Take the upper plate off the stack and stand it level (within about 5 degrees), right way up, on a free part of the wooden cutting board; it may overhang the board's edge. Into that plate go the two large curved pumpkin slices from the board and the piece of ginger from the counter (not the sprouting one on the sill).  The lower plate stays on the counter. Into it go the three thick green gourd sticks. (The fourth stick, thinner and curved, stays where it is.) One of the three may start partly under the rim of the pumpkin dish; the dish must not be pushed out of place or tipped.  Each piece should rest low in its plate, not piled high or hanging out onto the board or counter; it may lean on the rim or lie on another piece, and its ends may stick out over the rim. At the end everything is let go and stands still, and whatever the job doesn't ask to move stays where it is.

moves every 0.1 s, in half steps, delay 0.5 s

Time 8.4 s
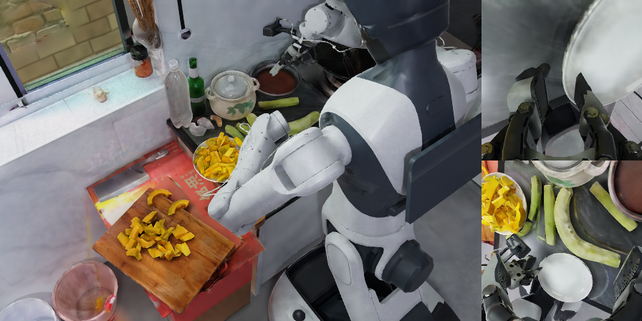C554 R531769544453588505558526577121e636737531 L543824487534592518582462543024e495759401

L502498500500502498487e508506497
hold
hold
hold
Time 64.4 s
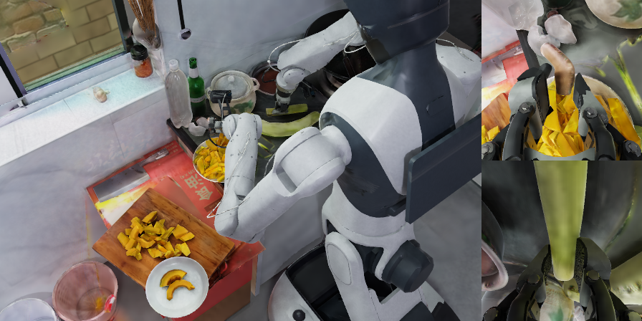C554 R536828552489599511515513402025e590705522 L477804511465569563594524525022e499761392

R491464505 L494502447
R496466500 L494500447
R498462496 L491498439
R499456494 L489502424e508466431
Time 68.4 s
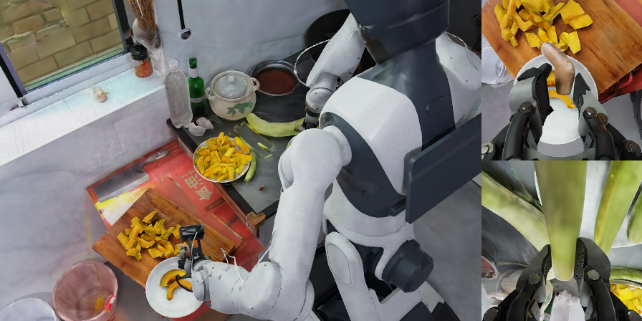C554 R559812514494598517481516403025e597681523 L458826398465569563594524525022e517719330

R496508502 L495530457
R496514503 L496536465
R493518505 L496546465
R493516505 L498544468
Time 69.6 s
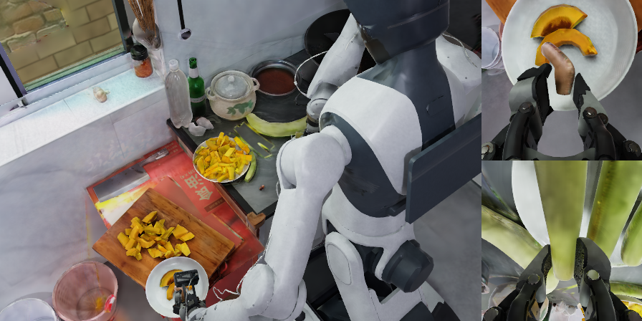C554 R561822511494598516480515403025e595689524 L455847376465569563594525525022e516734337

R493502507 L504518502
R493502507 L504518502
R491502507 L503514504
R491500507 L504508502
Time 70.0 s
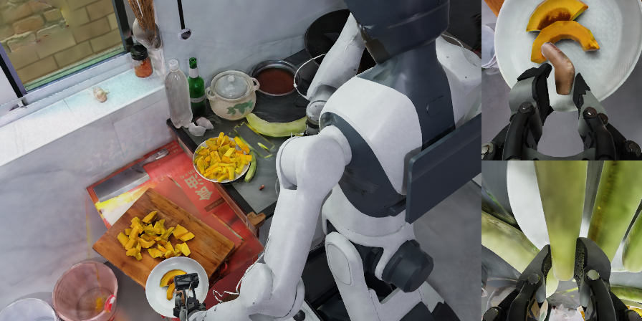C554 R560823511494598516480515403025e594691524 L454850375465569563594525525022e516738339

R491498507 L506502503
R491496507 L506502503
R491496507 L506502503
R493496505 L504502500
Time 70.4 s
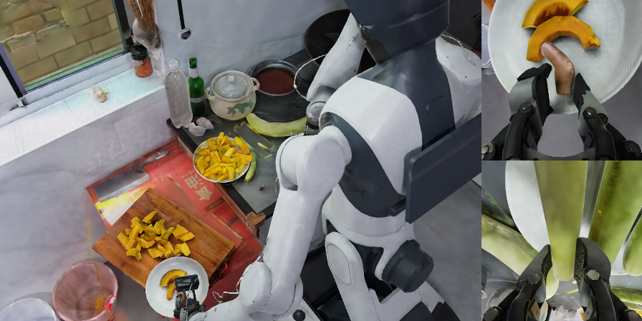C554 R561824511494598516480515403025e594692524 L454853375465569563593525525022e515741341

R496498503
hold
hold
hold
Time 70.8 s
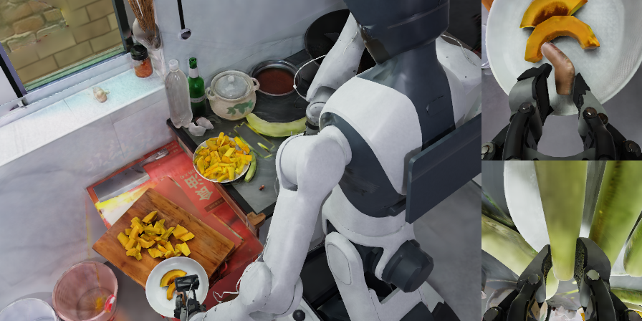C554 R560824512493598517480515403025e594692524 L455853376465569563594525525022e515741341

hold
R500498500502502500514 L500500500500500500514
R500498500500502500510 L500500500500500500514
R500500496498500500508 L500500500500500500512
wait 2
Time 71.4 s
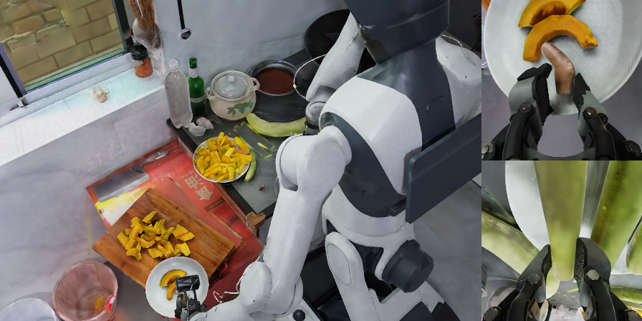C554 R560824512493598517480515403025e594692524 L455854376465569563594524525022e515741341

hold
hold
R502478500 L500484500
R502458500 L500470500
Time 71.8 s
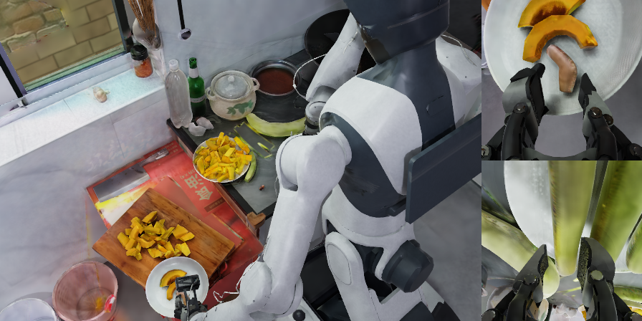C554 R559824512493598517480515403033e594691524 L455854376465569563594524525034e515741341

R498428502 L496448498
R496410502 L498436498
R494402501 L498432498
R494402501 L500434498
R496422502 L500448498
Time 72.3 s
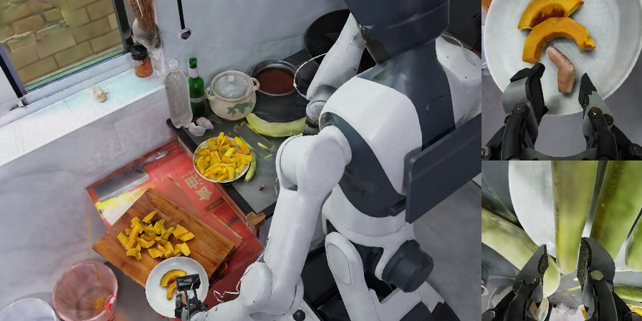C554 R560820512493598517480516403033e595687523 L455851376465569563594524525035e516738339

R494440501 L500460498
R498470500 L500480498
R496490500 L498492498
hold
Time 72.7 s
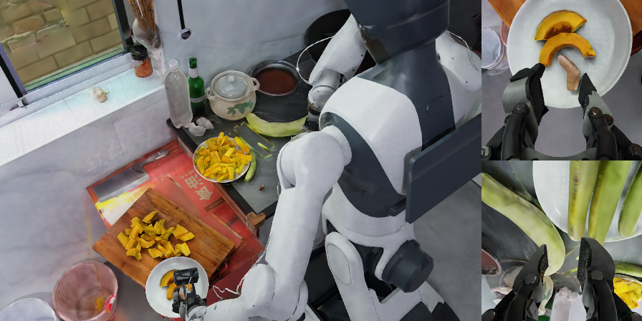C554 R560803512494598517480515403033e601675522 L455838376465569563594524526035e516728333

hold
hold
hold
hold
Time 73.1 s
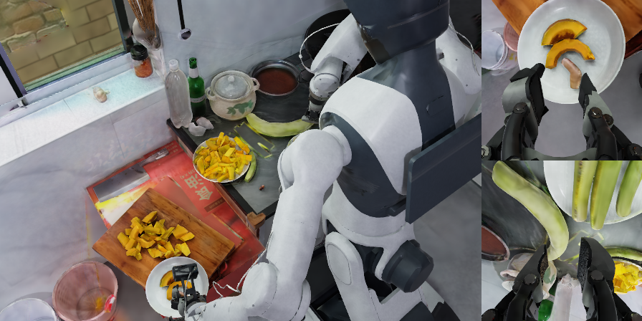C554 R559795513493598518480516403033e605668520 L455834376465570563594524525035e516722331

hold
hold
hold
hold
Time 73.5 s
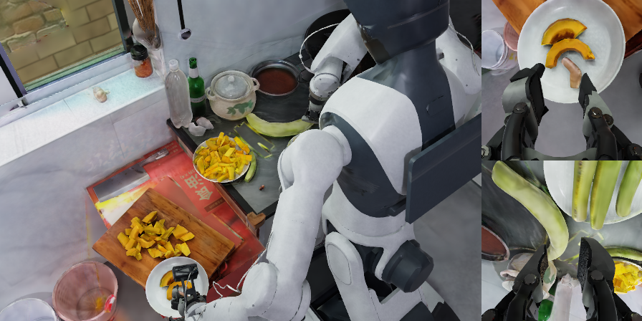C554 R559795513493598517480516403033e605668520 L455834375465570563594524525035e516722331

hold
hold
hold
hold
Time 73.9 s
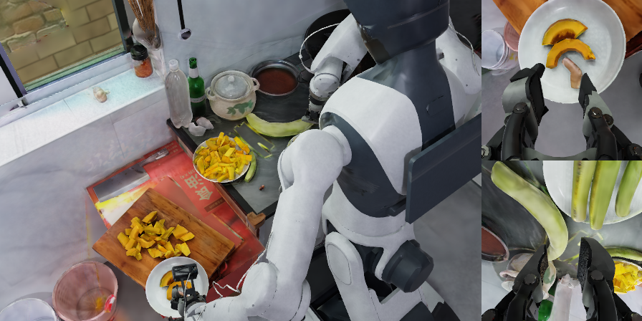C554 R559795512493598517480516403033e605668520 L455834376465569563594524525035e516722331

hold
hold
hold
hold
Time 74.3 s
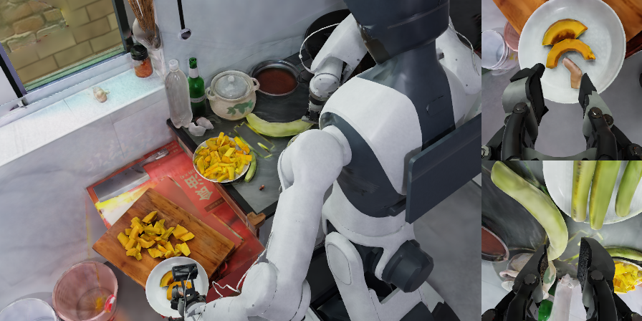C554 R559795512493598517480515403033e605668520 L455834376465569563594524525035e516722331

done
